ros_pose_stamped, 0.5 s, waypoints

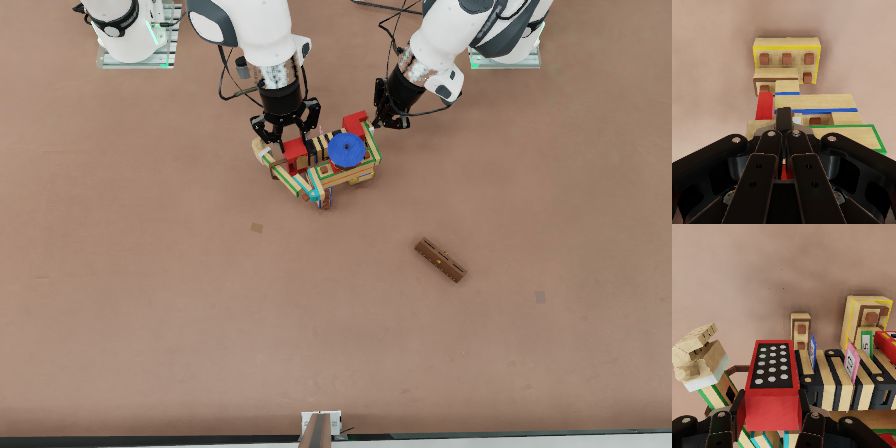R 426 -55 213, 24 9 -97, -34 94 1, 45. L 361 128 184, 9 -34 -94, 94 33 -3, 1. Camera 885 16 1050, -32 2 -95, 1 100 2
right_pose: {position: {x: 0.4260, y: -0.0550, z: 0.2130}, orientation: {x: -0.170, y: 0.977, z: 0.025, w: 0.126}}
right_gripper: {position: 0.0447}
left_pose: {position: {x: 0.3608, y: 0.1284, z: 0.1837}, orientation: {x: 0.566, y: 0.805, z: -0.114, w: 0.138}}
left_gripper: {position: 0.0014}

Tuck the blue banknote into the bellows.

right_pose: {position: {x: 0.4274, y: -0.0529, z: 0.2121}, orientation: {x: -0.165, y: 0.978, z: 0.031, w: 0.125}}
right_gripper: {position: 0.0558}
left_pose: {position: {x: 0.3610, y: 0.1292, z: 0.1833}, orientation: {x: 0.567, y: 0.804, z: -0.114, w: 0.140}}
left_gripper: {position: 0.0011}
